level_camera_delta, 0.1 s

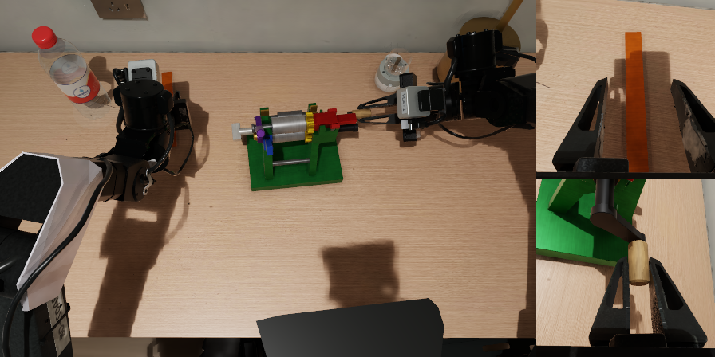R 163 588 351, -88 46 13, -9 -43 90, 15. L -191 623 405, -11 51 85, 99 0 12, 49. Camera 683, 0 93 37, 100 0 0

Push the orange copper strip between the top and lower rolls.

R500500500500500500496 L500506502498498500501
